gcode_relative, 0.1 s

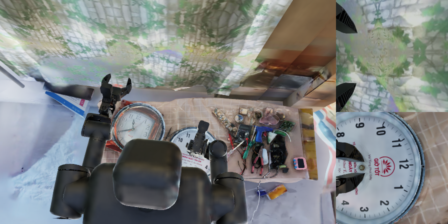R 248 -180 48, 1 0 -100, -28 -96 -1, 23. L 587 220 223, 96 -16 -23, -16 -99 1, 94. Camera 2 -45 1420, 32 1 -95, 6 -100 1

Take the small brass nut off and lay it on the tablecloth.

T1 G91 G1 X0.1 Y1.6 Z-0.5 A0.2 B0.0 C-0.2 S22.9
